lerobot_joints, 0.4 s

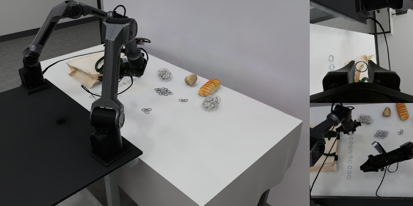R joints 28 120 -55 94 64 -46, 209 71 165, -25 89 -37, 9 40 91, 21. L joints -20 132 -101 10 57 -41, 464 174 98, 16 4 -99, -30 95 -1, 21. Camera -383 -967 727, 56 64 -52, 75 -66 0
{"right_j1.pos": 27.6, "right_j2.pos": 120.0, "right_j3.pos": -54.8, "right_j4.pos": 94.4, "right_j5.pos": 63.6, "right_j6.pos": -46.4, "right_grip.pos": 21, "left_j1.pos": -20.0, "left_j2.pos": 131.6, "left_j3.pos": -101.3, "left_j4.pos": 9.5, "left_j5.pos": 56.7, "left_j6.pos": -40.9, "left_grip.pos": 21}

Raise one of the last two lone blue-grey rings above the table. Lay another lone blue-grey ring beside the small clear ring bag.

{"right_j1.pos": 27.6, "right_j2.pos": 120.0, "right_j3.pos": -54.8, "right_j4.pos": 94.4, "right_j5.pos": 63.6, "right_j6.pos": -46.4, "right_grip.pos": 17, "left_j1.pos": -16.7, "left_j2.pos": 153.9, "left_j3.pos": -134.6, "left_j4.pos": 11.1, "left_j5.pos": 65.7, "left_j6.pos": -35.2, "left_grip.pos": 14}
